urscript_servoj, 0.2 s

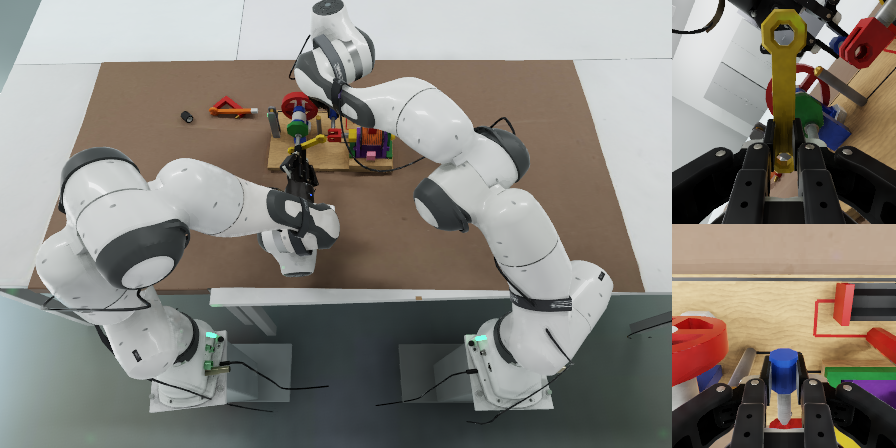R joints 46 46 -19 -59 12 104 33, 615 30 96, 0 0 -100, -3 -100 0, 22. L joints -63 8 2 -150 122 100 -106, 467 118 120, 100 2 2, 3 -55 -84, 16. Camera -179 1 1049, 42 2 -91, 0 -100 -2
servoj([0.8007, 0.8085, -0.3235, -1.0324, 0.2169, 1.8175, 0.5681]) # right
rq_move(190) # right
servoj([-1.1073, 0.1360, 0.0279, -2.6237, 2.1350, 1.7429, -1.8479]) # left
rq_move(209) # left

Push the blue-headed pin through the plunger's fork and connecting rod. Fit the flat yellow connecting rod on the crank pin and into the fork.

rq_move(254) # right
servoj([-1.0257, 0.1950, -0.0399, -2.6125, 2.1951, 1.7449, -1.9071]) # left
rq_move(254) # left
